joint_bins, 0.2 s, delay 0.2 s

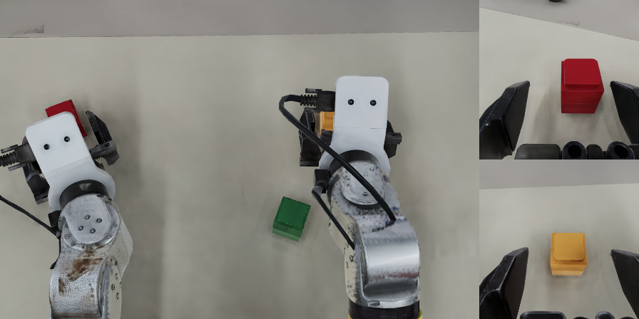R joints -36 3 -3 -7 4 64 -10, 403 -101 53, 82 2 -57, 3 -100 0, 64. L joints -22 -4 8 -4 -2 35 29, 380 209 37, 83 44 -35, 47 -88 -1, 65. Camera 84 -8 685, 38 2 -92, 6 -100 0

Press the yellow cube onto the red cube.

127 128 128 140 127 116 128 200 127 129 129 134 128 123 127 202
